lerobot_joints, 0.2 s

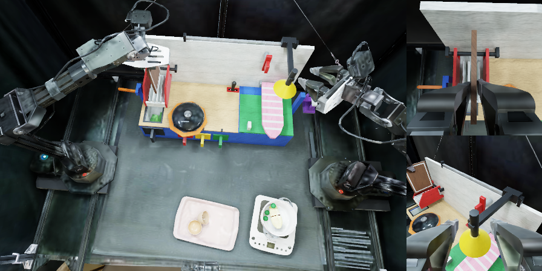R joints -34 -49 32 -17 36 20, 197 -235 415, 67 67 -31, 70 -71 -2, 40. L joints 33 -10 -3 23 85 -56, 262 216 336, 48 -2 -88, 0 -100 2, 6. Camera -230 26 990, 38 1 -93, 6 -100 1
{"right_j1.pos": -34.5, "right_j2.pos": -49.2, "right_j3.pos": 32.3, "right_j4.pos": -17.2, "right_j5.pos": 36.0, "right_j6.pos": 20.0, "right_grip.pos": 66, "left_j1.pos": 33.1, "left_j2.pos": -9.6, "left_j3.pos": -2.6, "left_j4.pos": 23.0, "left_j5.pos": 84.9, "left_j6.pos": -55.8, "left_grip.pos": 9}

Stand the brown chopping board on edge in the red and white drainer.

{"right_j1.pos": -34.2, "right_j2.pos": -48.1, "right_j3.pos": 33.2, "right_j4.pos": -18.8, "right_j5.pos": 36.1, "right_j6.pos": 20.7, "right_grip.pos": 65, "left_j1.pos": 33.3, "left_j2.pos": -9.8, "left_j3.pos": -1.6, "left_j4.pos": 23.5, "left_j5.pos": 84.0, "left_j6.pos": -55.5, "left_grip.pos": 0}
